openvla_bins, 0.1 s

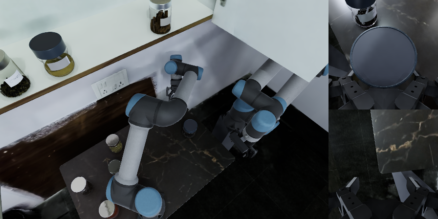R 379 195 958, -1 54 84, -49 -74 47, 85. L 88 -64 1301, 4 93 38, -100 6 -4, 82. Camera 1151, 0 -54 -84

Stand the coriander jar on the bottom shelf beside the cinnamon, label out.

128 128 128 128 128 128 255 128 128 127 128 128 128 127
